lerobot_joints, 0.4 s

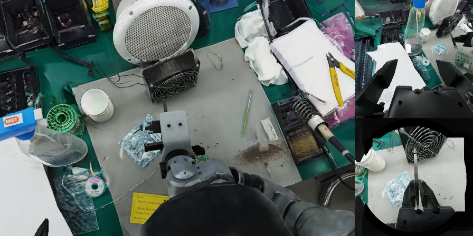R joints -32 -2 40 -21 66 36 -86, 262 -1 69, 71 -4 -70, -15 -98 -10, 8. L joints 14 38 75 -51 -14 78 -85, 156 281 185, 77 -30 -57, -34 -94 4, 82. Camera 113 26 714, 25 -8 -96, -29 -96 0
{"right_j1.pos": -31.8, "right_j2.pos": -1.9, "right_j3.pos": 40.4, "right_j4.pos": -20.7, "right_j5.pos": 66.1, "right_j6.pos": 35.7, "right_j7.pos": -86.4, "right_grip.pos": 9, "left_j1.pos": 14.0, "left_j2.pos": 38.5, "left_j3.pos": 75.4, "left_j4.pos": -50.7, "left_j5.pos": -14.1, "left_j6.pos": 77.6, "left_j7.pos": -84.5, "left_grip.pos": 100}

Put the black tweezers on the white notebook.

{"right_j1.pos": -20.8, "right_j2.pos": -8.8, "right_j3.pos": 35.3, "right_j4.pos": -36.8, "right_j5.pos": 56.0, "right_j6.pos": 43.2, "right_j7.pos": -86.8, "right_grip.pos": 0, "left_j1.pos": 14.0, "left_j2.pos": 38.5, "left_j3.pos": 75.4, "left_j4.pos": -50.7, "left_j5.pos": -14.1, "left_j6.pos": 77.6, "left_j7.pos": -84.5, "left_grip.pos": 100}
